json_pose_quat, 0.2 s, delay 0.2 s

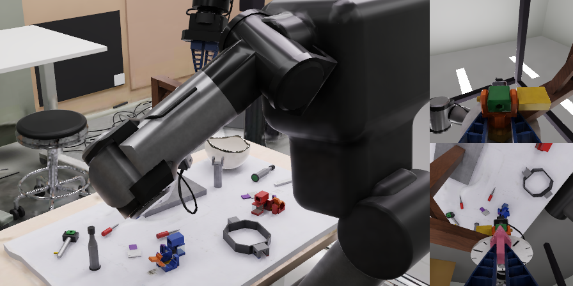R 408 -43 368, -16 34 -93, -92 -40 1, 8. L 388 0 317, 41 -89 21, 91 42 -1, 22. Camera -554 884 768, 65 -65 -40, -71 -70 0
{"right": {"position": [0.408, -0.043, 0.368], "rotation": [0.101, -0.819, 0.541, 0.162], "gripper": 0.008}, "left": {"position": [0.388, 0.000, 0.317], "rotation": [0.653, 0.336, 0.531, -0.423], "gripper": 0.022}}

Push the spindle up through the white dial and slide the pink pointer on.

{"right": {"position": [0.405, -0.036, 0.367], "rotation": [0.101, -0.820, 0.539, 0.162], "gripper": 0.000}, "left": {"gripper": 0.000}}
